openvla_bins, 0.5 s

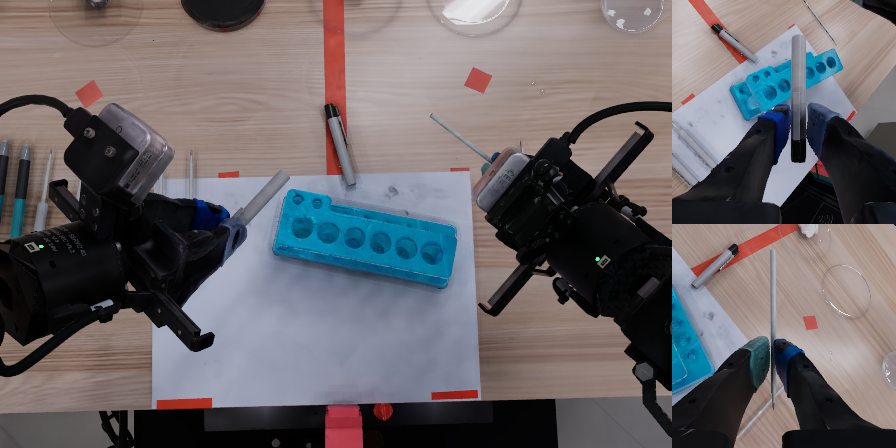R 124 -46 587, -43 -55 72, 60 -77 -23, 2. L -72 1 515, 69 -23 68, 67 55 -50, 9. Camera 698, 0 -13 -99

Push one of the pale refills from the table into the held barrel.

109 117 116 162 129 62 0 128 128 128 128 128 128 0
